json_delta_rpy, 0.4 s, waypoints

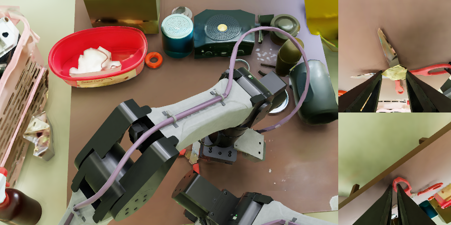R 153 -46 16, 32 20 -93, 41 85 32, 9. L 274 -59 30, 1 21 -98, -99 13 2, 45. Camera -15 -7 833, 42 4 -91, 2 -100 -4

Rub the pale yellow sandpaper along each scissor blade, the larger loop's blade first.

{"right": {"position": {"x": 0.0, "y": 0.1, "z": 0.1}, "rotation": {"roll": 0.0, "pitch": 0.0, "yaw": -0.1}, "grip": 0.00}, "left": {"position": {"x": -1.1, "y": 0.8, "z": -1.7}, "rotation": {"roll": 0.2, "pitch": 0.0, "yaw": -1.0}, "grip": 0.38}}
